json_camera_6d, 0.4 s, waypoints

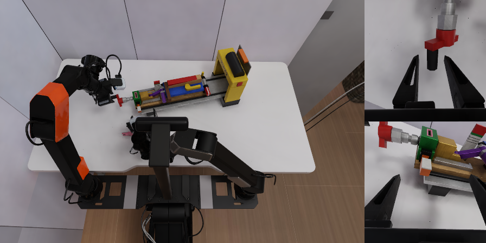R -166 -30 935, -20 -80 56, 94 -31 -11, 96. L -302 -103 941, 16 18 97, 25 94 -22, 35. Camera 896, 2 -46 -89
{"right": {"position": [-0.166, -0.030, 0.935], "rotation": [-0.266, -0.510, -0.818, 0.943, -0.313, -0.112], "gripper": 0.096}, "left": {"position": [-0.302, -0.103, 0.941], "rotation": [0.954, -0.280, -0.109, 0.252, 0.943, -0.220], "gripper": 0.035}}

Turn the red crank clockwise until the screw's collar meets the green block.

{"right": {"position": [-0.166, -0.030, 0.936], "rotation": [-0.267, -0.511, -0.817, 0.943, -0.312, -0.113], "gripper": 0.097}, "left": {"position": [-0.300, -0.103, 0.941], "rotation": [0.955, -0.281, -0.093, 0.255, 0.941, -0.224], "gripper": 0.036}}
